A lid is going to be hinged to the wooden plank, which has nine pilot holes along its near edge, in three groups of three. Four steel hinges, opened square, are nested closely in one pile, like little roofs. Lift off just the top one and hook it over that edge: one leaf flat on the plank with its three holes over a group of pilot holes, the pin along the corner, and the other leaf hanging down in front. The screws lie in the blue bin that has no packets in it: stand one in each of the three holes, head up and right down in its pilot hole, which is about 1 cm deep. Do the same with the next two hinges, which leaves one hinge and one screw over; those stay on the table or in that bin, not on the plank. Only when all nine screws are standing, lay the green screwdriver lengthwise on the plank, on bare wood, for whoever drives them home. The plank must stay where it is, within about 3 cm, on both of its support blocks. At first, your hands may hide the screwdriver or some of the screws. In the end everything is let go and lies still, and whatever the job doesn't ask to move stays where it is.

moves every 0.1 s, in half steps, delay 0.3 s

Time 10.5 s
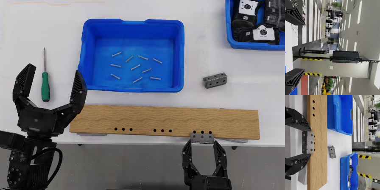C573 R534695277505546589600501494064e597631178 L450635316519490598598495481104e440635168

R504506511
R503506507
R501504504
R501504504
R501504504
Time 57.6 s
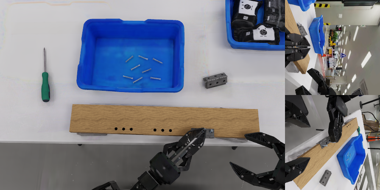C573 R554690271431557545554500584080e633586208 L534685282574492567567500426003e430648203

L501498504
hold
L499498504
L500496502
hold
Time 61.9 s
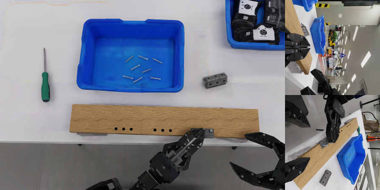C573 R554690271431557545554500584080e633586208 L534689283574491567567500426003e431649210

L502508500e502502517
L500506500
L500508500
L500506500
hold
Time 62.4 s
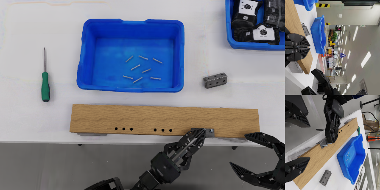C573 R554690271431557545554500584080e633586208 L535690283574492567567500426003e431649212

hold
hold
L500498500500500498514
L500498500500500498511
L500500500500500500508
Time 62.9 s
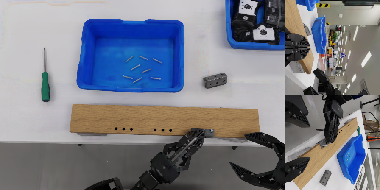C573 R554690271431557545554500584080e633586208 L535691283574492567567500426003e432649212

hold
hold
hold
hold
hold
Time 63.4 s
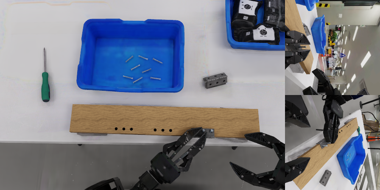C573 R554690271431557545554500584080e633586208 L535690283574491567567500426013e433649212

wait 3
L488482497495496487500
L479462493492494472500
L477462491487494466500
L476468497485494466500
L472474504483494468500
L474480509480496469500
L477482513478498469500
L476484515476498470500
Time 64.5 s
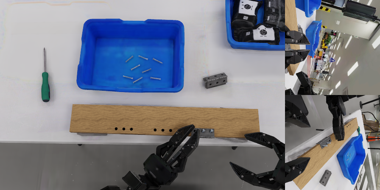C573 R554690271431557545554500584080e633586208 L528682284566480573568475431013e434650210

L480486518475500472500
L481488520473502474500
L483490523473502476500
L484488525473504476500
L486490528470506477500
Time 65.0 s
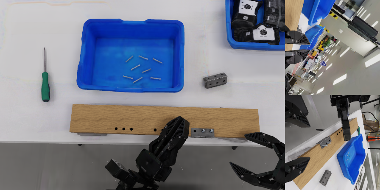C573 R554690271431557545554500584080e633586208 L520679289558481579559443443013e431649208

L485488530470506477500
L487488530470506479500
L487490530469506481500
L484490533469504483500
L486490534469504483500
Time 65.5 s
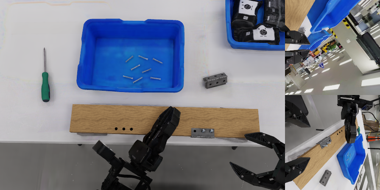C573 R554690271431557545554500584080e633586208 L515680296558493581544418462013e419645210

L486488534469504483500
L486490534467502484500
L487490532466502486500
L489490532468502489500
L488490534467500491500
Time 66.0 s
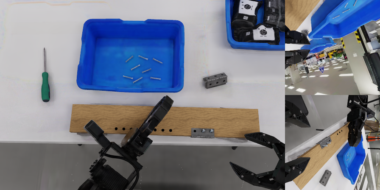C573 R554690271431557545554500584080e633586208 L511681304560510579530405490013e408640215

L489490532465498490500
L489490532467498493500
L488492534467498493500
L490492535466496495500
L488494534466496497500
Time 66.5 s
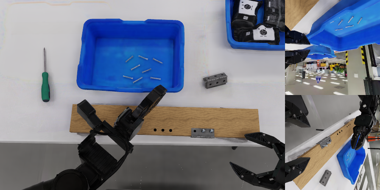C573 R554690271431557545554500584080e633586208 L507682311561531572521405523013e401635221

L493494533466494499500
L490494535467492501500e518510520
L497492532467492501500e525514524
L493496533467492503500
L494498536468490505500
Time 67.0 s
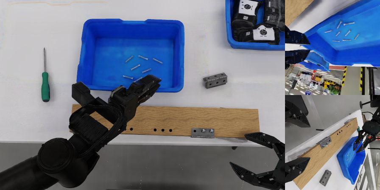C573 R554690271431557545554500584080e633586208 L504684318559554560518418555013e401634228

L494502536468490507500
L497506530467490511500
L495506532470490514500
L500508527472492516500
L498514526471492518500
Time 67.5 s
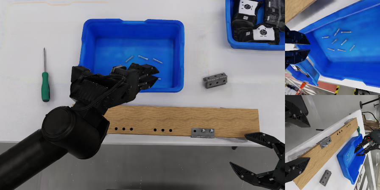C573 R554690271431557545554500584080e633586208 L502686324551574543517442580013e409636238

L501516523473490521500
L500518520474490523500e565484566
L501520515476494525500
L497524514476494527500
L496528507478494528500
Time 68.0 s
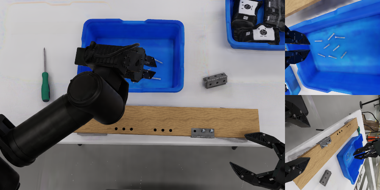C573 R554690271431557545554500584080e633586208 L500691329534591523517470594013e422634254

L497526503484496525500e550460554
L496522501487498520500e535462545
L494514507495500515500
L500514502496500509500
L501516496496500507500
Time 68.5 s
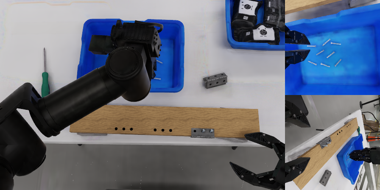C573 R554690271431557545554500584080e633586208 L500698329511599505517493598013e437627267

L502512498496500507500e514476521
L502512498496500507500e515470526
L498506508500500508500
L502506502
hold
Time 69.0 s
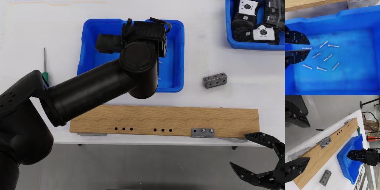C573 R554690271431557545554500584080e633586208 L499702329503600500516500599013e442623272

hold
L504498501
L504498501
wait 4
L502506500
L502512500
L500512498
L501516496e500488508
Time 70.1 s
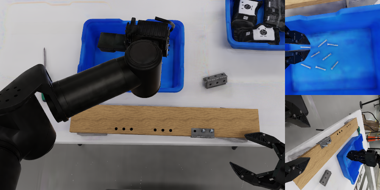C573 R554690271431557545554500584080e633586208 L499703329500600500516500599013e444621274

L503518497500502500500e500486510
L495510505
L496512501
L498514500
L501514496
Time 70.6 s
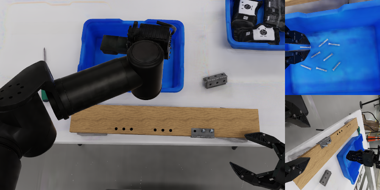C573 R554690271431557545554500584080e633586208 L500706329500600500517500599013e445620275

L499512496
L499508496
L499508496
L500508498
L500506498
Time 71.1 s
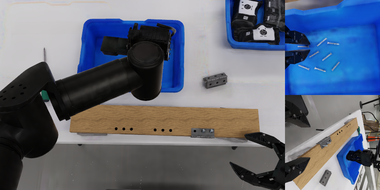C573 R554690271431557545554500584080e633586208 L500708330500600501517499599013e446620274

L498506498
L499506496
L499506496
L498506498
L500506498
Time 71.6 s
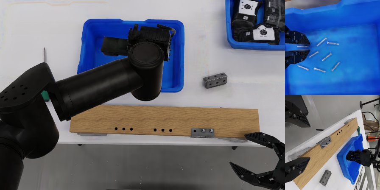C573 R554690271431557545554500584080e633586208 L500709330500600501517499599013e446620274

L500508498
L500500500
L500500500
hold
hold
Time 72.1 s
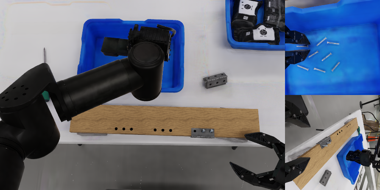C573 R554690271431557545554500584080e633586208 L500709330500600501517499599014e446620274

L500502498500500500495
L500502498500500500495
L500500500500500500495
L498500500500500500495
L498500500500500500495
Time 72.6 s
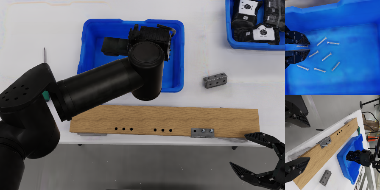C573 R554690271431557545554500584080e633586208 L500709330500600500517500599011e447620274

hold
hold
hold
hold
L500502500500500500506
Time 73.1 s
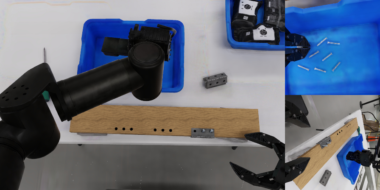C573 R554690271431557545554500584080e633586208 L500709330500600500517500599003e446620274

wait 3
L501478504502500498500
L502456509503500495500
L505442513516508493500
L509438516528512496500
L514448503531516499500
L515454495533518499500
L511460488533518499500
L513464480533518499500
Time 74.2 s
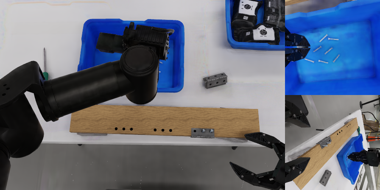C573 R554690271431557545554500584080e633586208 L500699332503599514522486597003e438619274

L512470472531518501500
L513474468531520501500
L513480468531520501500
L514484464531520501500
L516486463531522501500
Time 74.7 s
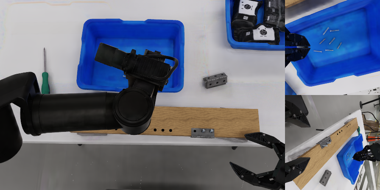C573 R554690271431557545554500584080e633586208 L503689330508590543536457583003e429620272

L515490460529522500500
L515492460529522500500e482522471
L515494460530522503500e483528468
L515500458528522504500
L515500460528524504500
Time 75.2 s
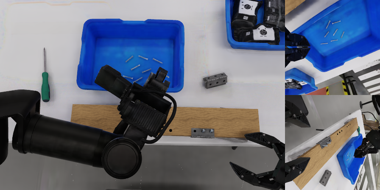C573 R554690271431557545554500584080e633586208 L507683323518573566550435558003e424622268

L512496464529522506500
L511498461529522506500e485522468
L515496460529522506500e483524464
L507500461528520510500
L510496463530520511500
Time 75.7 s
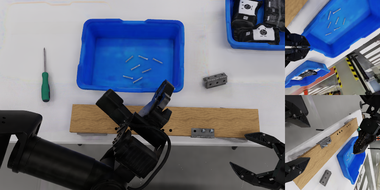C573 R554690271431557545554500584080e633586208 L512680313532552579560425526003e421627262

L510496463528520510500
L512496464528520512500
L514492464530520513500e490510481
L512496466530520515500e488508481
L509496467530518515500
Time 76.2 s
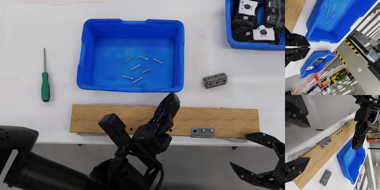C573 R554690271431557545554500584080e633586208 L515677303545532583568427492003e419631257

L511494470531518517500
L511498470529516519500
L512498474529516517500
L514498474531516517500
L514504474530514521500
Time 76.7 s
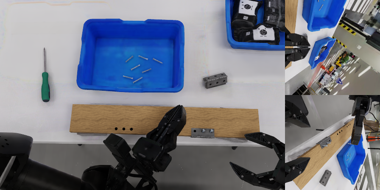C573 R554690271431557545554500584080e633586208 L520674294557515581572443460003e417632254

L515506477530514521500
L519510480531514519500e499502496
L520516484530514521500e501504494
L517526487526512520500
L513528495523508517500
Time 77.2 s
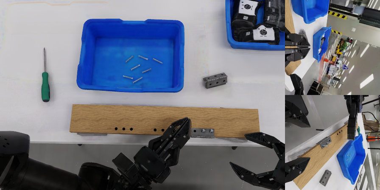C573 R554690271431557545554500584080e633586208 L524674286567504574572470437003e418632254

L515526497517508514500
L510522500510504508500
L505518503507502506500
L503516503
L503514503503500503500
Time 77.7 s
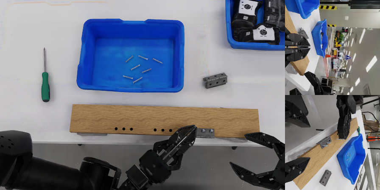C573 R554690271431557545554500584080e633586208 L528681283573500568568495427003e420633253

L506512501
L505510503504502501500
L503506503
L502502502
L502500500
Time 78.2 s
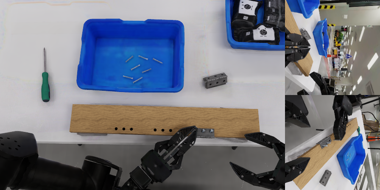C573 R554690271431557545554500584080e633586208 L529685283574500567567499426003e422635253

hold
hold
L504498501
L504498501
hold
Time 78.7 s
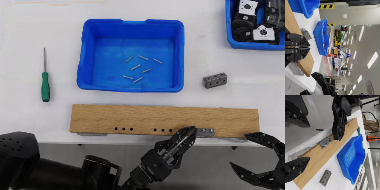C573 R554690271431557545554500584080e633586208 L529686284574500567567500426003e423635252

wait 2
L502502498
L503506497
L501508496
L500510498
L500506500
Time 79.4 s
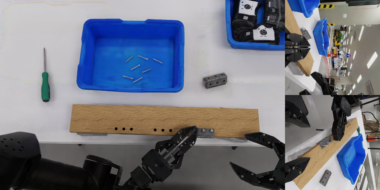C573 R554690271431557545554500584080e633586208 L529686284574499567567500426003e423636252

L500504500
L500504500
hold
hold
hold
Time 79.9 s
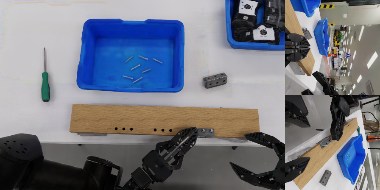C573 R554690271431557545554500584080e633586208 L529688283574499567567500426003e424637251

hold
hold
L500502500
L498504500
L498504500
L498504500
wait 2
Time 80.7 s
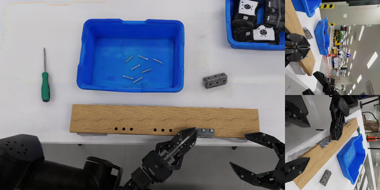C573 R554690271431557545554500584080e633586208 L529688283574499567567500426003e425637251

L500502500
L500504500
hold
L500504500
L498504500
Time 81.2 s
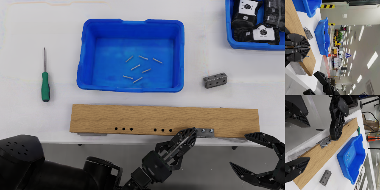C573 R554690271431557545554500584080e633586208 L529689283574499567567500426003e425637251

L498504500
hold
L500504500
L500504500
L500504500
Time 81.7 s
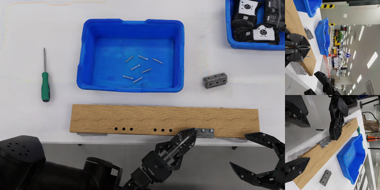C573 R554690271431557545554500584080e633586208 L529689283574499567567500426003e425638250

L500506502
L502508502
L502506502
L500506500
hold
